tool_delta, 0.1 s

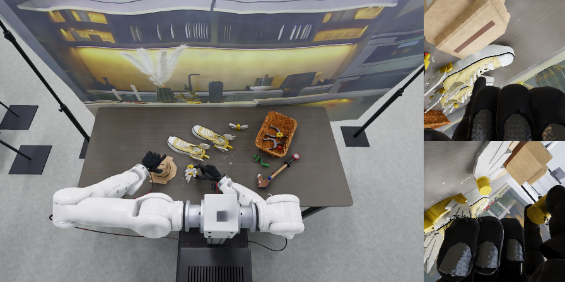R -78 1245 451, -98 3 -21, 21 4 -98, 17, tips 9 -144 199, 8 -164 192, 2 -128 109, 15 -127 98, 24 -125 89. L -276 1213 497, 30 95 6, 15 -11 98, 59, tips -34 121 198, -23 194 194, -18 123 105, -6 123 92, 0 126 80. Camera 1347, 1 88 47, 100 -2 0

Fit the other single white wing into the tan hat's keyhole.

R500500500500500500483t499500500i500500500l500500500 L510504496505504499502t500500500i500500500r500500500l500500500
